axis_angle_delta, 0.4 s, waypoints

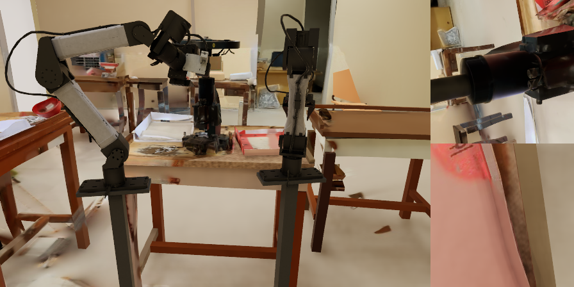R 257 -397 134, 24 -11 -96, -41 -91 0, 74. L 142 23 324, 73 -53 -43, -34 26 -90, 83. Camera -873 83 413, 94 -12 -31, -13 -99 0

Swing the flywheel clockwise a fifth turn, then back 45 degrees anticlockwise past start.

right position: 0.0 0.0 0.0; rotation: -0.71 -0.70 -0.01 0.1; gripper: 8.0
left gripper: 8.4
